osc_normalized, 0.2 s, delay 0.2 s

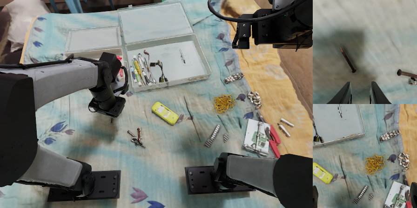R 271 -255 346, 47 -1 -88, -2 -100 0, 98. L 234 140 62, 1 0 -100, -37 -93 0, 22. Camera -41 3 629, 48 -4 -88, -5 -100 2

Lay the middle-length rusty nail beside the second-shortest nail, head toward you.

[0.000, 0.000, 0.000, 0.000, 0.000, 0.000, -1.00, -0.077, -0.091, 0.003, 0.006, 0.002, -0.597, 0.54]
